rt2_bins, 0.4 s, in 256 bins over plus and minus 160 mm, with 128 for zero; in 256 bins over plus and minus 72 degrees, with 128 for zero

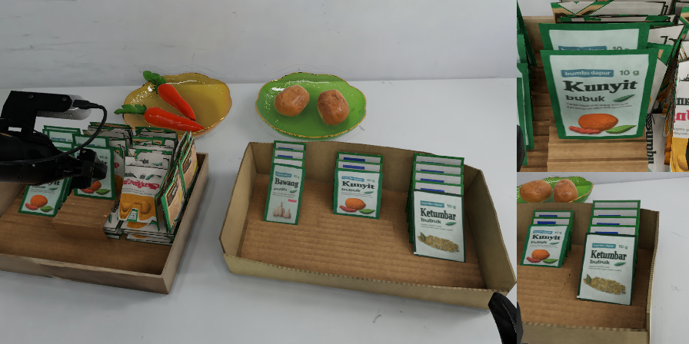R 178 -280 140, 96 7 -27, 5 -100 -8, 100. L 408 313 135, 63 -13 -77, -19 -98 1, 89. Camera 6 22 530, 70 1 -72, -1 -100 -2

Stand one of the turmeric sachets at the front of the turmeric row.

0 128 128 128 128 128 128 0 143 130 93 129 127 131 30
